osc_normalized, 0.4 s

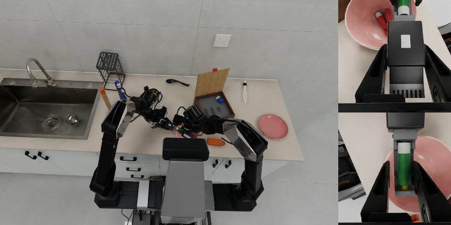R 287 -27 142, 28 46 -85, 93 -35 11, 25. L 318 50 139, -21 -79 -57, -94 32 -10, 37. Camera -172 47 1051, 53 0 -85, 2 -100 2

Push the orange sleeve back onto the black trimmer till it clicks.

[-0.105, -0.277, 0.065, -0.044, 0.066, 0.094, 0.34, -0.003, -0.001, -0.003, 0.000, 0.000, 0.000, 1.00]
